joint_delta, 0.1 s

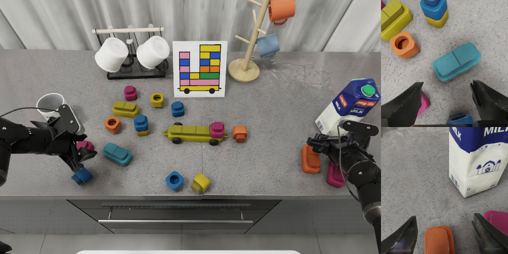R joints -24 72 -44 28 17 -25, 344 -402 104, 78 -17 -60, -28 -96 -8, 63. L joints 16 80 -67 -36 69 84, 312 280 120, 40 -40 -82, -80 -59 -10, 48. Camera -3 5 697, 55 -1 -84, 0 -100 1

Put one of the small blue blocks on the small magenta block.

R449509472478527527501 L551469548543487469499
